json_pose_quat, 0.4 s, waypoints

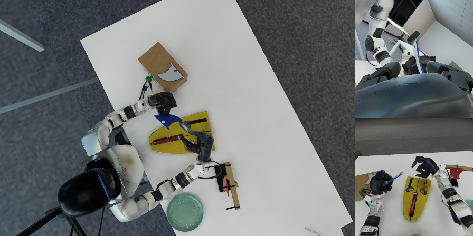R 321 17 217, -60 79 11, 65 41 64, 39, tips -24 58 122, -25 111 123, -53 48 55. L 280 122 203, -6 -94 35, 54 26 80, 3, tips 21 76 118, 25 97 115, 58 47 55. Camera 298 64 1049, 2 4 -100, 92 -40 0
{"right": {"position": [0.321, 0.017, 0.217], "rotation": [0.516, -0.074, -0.661, -0.539], "gripper": 0.039, "thumb": [-0.024, 0.058, 0.122], "index": [-0.025, 0.111, 0.123], "middle": [-0.053, 0.048, 0.055]}, "left": {"position": [0.280, 0.122, 0.203], "rotation": [0.783, 0.554, 0.137, -0.248], "gripper": 0.003, "thumb": [0.021, 0.076, 0.118], "index": [0.025, 0.097, 0.115], "middle": [0.058, 0.047, 0.055]}}

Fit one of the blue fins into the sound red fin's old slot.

{"right": {"position": [0.321, 0.020, 0.223], "rotation": [0.509, -0.066, -0.671, -0.535], "gripper": 0.036, "thumb": [-0.025, 0.057, 0.123]}, "left": {"position": [0.282, 0.100, 0.213], "rotation": [0.793, 0.513, 0.037, -0.326], "gripper": 0.000, "index": [0.026, 0.098, 0.116]}}
